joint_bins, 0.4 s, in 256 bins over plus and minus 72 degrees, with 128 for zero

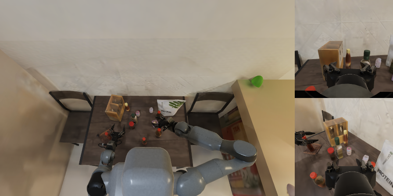R joints 53 22 -107 126 88 -17 4, 441 -71 256, 43 61 -67, 80 -60 -3, 64. L joints 98 -74 -35 -129 -12 18 1, 414 229 204, 95 -11 -29, -12 -99 -1, 89. Camera 34 -47 1394, 48 3 -88, 2 -100 -2

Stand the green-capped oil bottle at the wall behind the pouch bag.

125 148 136 122 144 124 137 179 128 128 128 128 128 128 128 255
